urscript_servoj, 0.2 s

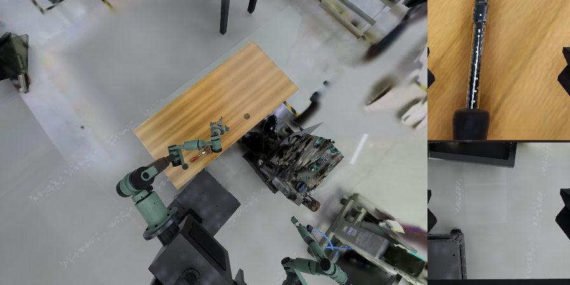R joints 117 -72 -64 -118 25 135 6, 404 -459 139, 26 0 -97, -2 -100 -1, 75. L joints 58 89 -67 -87 3 97 -63, 570 387 23, 43 20 -88, 43 -90 0, 75. Camera 311 221 1191, 10 9 -99, 68 -73 0
servoj([2.0354, -1.2575, -1.1106, -2.0636, 0.4396, 2.3634, 0.1037]) # right
rq_move(0) # right
servoj([1.0100, 1.5503, -1.1675, -1.5196, 0.0577, 1.6921, -1.0927]) # left
rq_move(0) # left

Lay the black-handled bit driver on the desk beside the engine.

servoj([1.1245, 1.5500, -1.1285, -1.6931, 0.0860, 1.7396, -1.0757]) # left
